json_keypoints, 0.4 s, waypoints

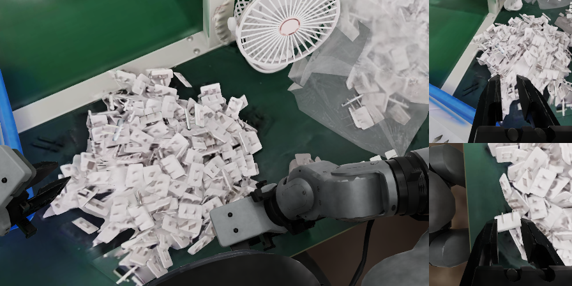R 134 -47 46, -1 52 -85, 100 0 -1, 28. L 277 154 123, 33 -72 -62, -91 -43 1, 21. Camera 96 1 737, 24 -9 -97, -35 -94 0
{"right": {"points": [134.9, -110.1, 148.4, 110.3, -47.3, 46.3, 158.1, -47.3, 45.9]}, "left": {"points": [237.8, 240.2, 196.7, 258.9, 145.6, 123.0, 295.9, 162.9, 122.7]}}

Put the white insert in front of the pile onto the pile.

{"right": {"points": [164.2, -78.8, 175.8, 142.7, -16.0, 73.8, 183.2, -16.0, 73.3]}, "left": {"points": [237.9, 240.2, 196.7, 259.3, 145.6, 123.1, 295.6, 162.7, 122.8]}}
